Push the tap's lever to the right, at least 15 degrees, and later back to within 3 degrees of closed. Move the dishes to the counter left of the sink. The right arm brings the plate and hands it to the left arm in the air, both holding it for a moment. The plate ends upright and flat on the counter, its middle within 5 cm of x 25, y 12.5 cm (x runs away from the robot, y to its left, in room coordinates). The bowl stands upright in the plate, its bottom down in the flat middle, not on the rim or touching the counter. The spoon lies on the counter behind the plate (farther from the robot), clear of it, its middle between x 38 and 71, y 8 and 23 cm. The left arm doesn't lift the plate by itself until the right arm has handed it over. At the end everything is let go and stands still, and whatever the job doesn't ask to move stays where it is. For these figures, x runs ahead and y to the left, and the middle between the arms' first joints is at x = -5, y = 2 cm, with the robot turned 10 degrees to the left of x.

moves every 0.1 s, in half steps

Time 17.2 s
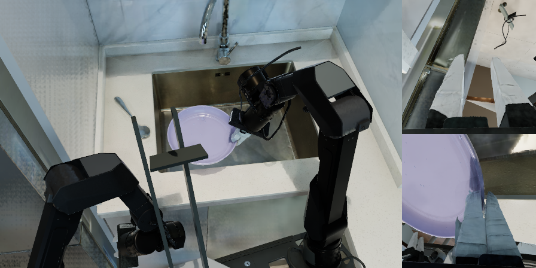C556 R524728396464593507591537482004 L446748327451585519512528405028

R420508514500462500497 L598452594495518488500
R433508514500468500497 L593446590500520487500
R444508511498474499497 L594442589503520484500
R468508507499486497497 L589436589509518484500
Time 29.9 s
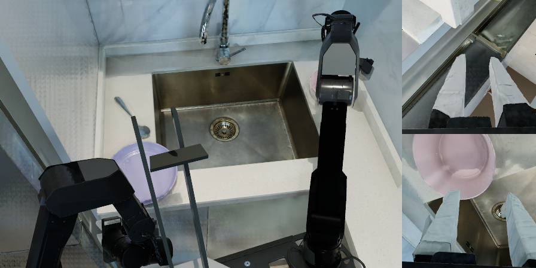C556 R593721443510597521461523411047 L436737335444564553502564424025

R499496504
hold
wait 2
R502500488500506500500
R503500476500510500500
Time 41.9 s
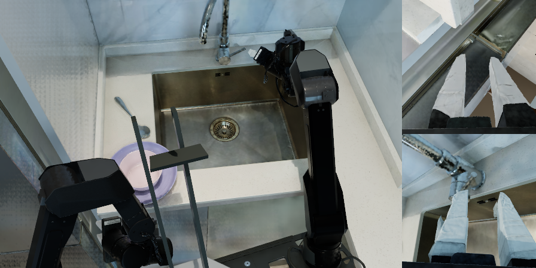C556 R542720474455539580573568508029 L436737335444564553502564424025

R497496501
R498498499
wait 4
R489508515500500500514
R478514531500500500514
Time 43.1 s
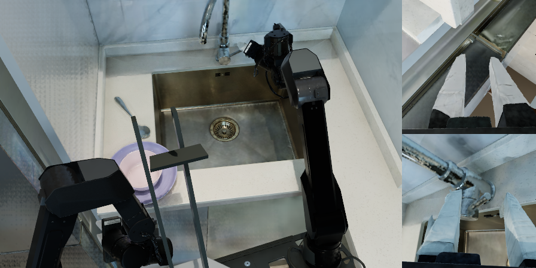C556 R535722484455538581573568509043 L436737335444564553502564424025

R474506515
R469486505
R463470499
R461458496
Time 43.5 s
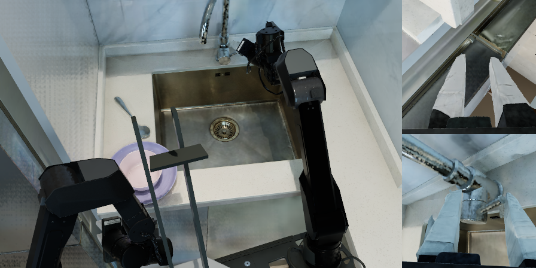C556 R530721485456541580574567506043 L436737335444564553502564424025

R463456497
R461458496
R466464495
R472470497
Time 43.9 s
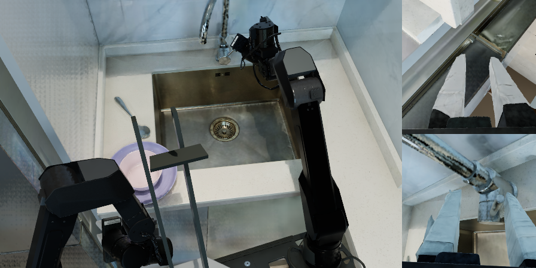C556 R525717484457541580574567506044 L436737335444564553502564424025

R478476497
R484480499
R488484498
R488484498
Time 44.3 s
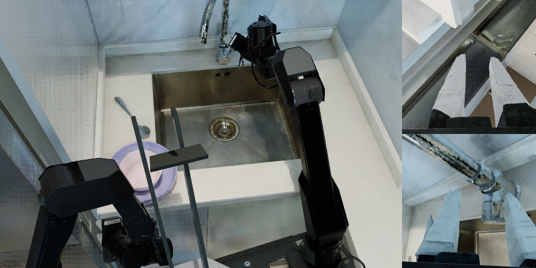C556 R524716484457542580574567505044 L436737335444564553502564424025

R488484498
R488484498
R488484498
R488484498
R501492496
R513500494
R530498478
R547498465
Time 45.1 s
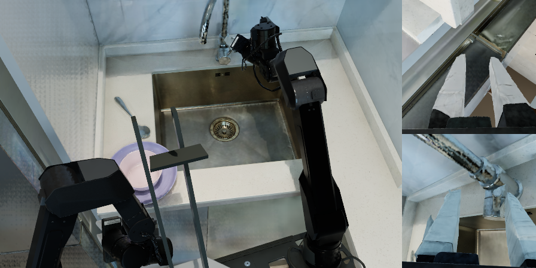C556 R525715481453539579572568510045 L436737335444564553502564424025

R566486443
R580482427499506497500
R584482426497508495500
R578480434497508495500
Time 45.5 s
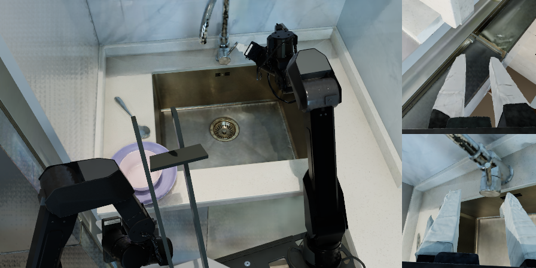C556 R534710468451537579571569512044 L436737335444564553502564424025

R554492463497508497500
R536504486497508497500
R525514500497508497500
R525526500493508496500
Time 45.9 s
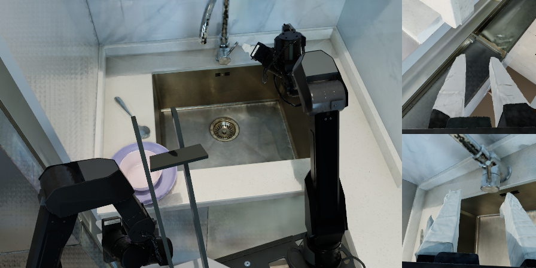C556 R536706465451536580572569513044 L436737335444564553502564424025

R525526502493508496500
R525524502493508496500
R519522500495506496500
R511516499
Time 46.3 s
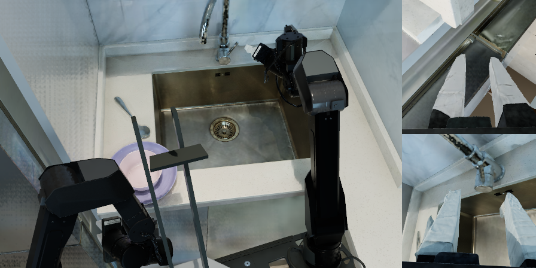C556 R539708465454538580573568509044 L436737335444564553502564424025

R506510500
R504506501
hold
hold
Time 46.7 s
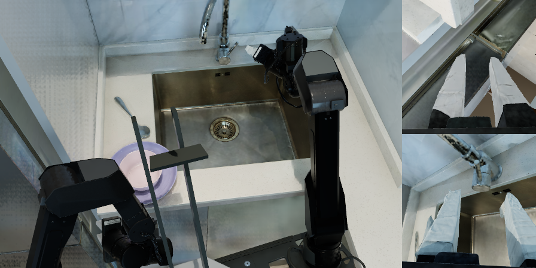C556 R539708465455539580573568508044 L436737335444564553502564424025

hold
hold
hold
hold
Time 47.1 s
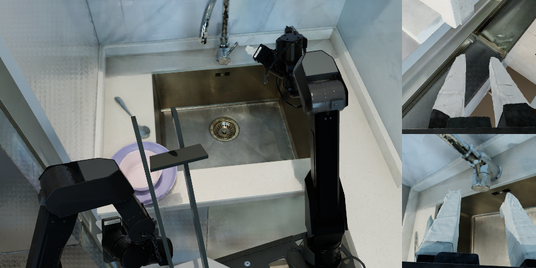C556 R539709465455539580573568508044 L436737335444564553502564424025

hold
hold
hold
hold
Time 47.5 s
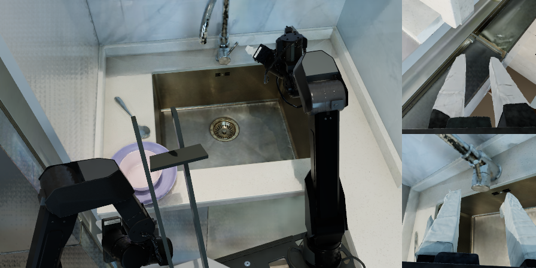C556 R539709465455539580573568508044 L436737335444564553502564424025

hold
hold
hold
hold
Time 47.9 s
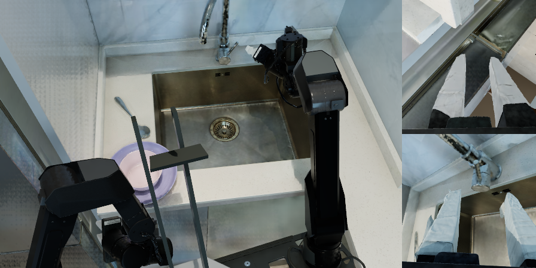C556 R539709465455539580573568508044 L436737335444564553502564424025

done
